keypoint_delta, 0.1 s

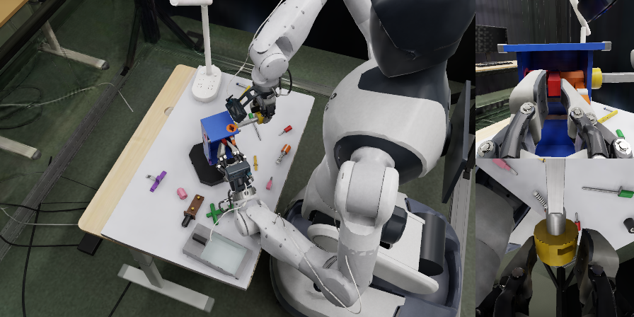R 81 1014 807, -1 100 0, -41 0 91, 40. L -38 1015 705, -35 -50 79, 92 0 40, 12. Camera 1244, 0 84 54, 100 0 0

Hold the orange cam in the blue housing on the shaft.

R497500498498500504501500496 L500500500495500498504500502
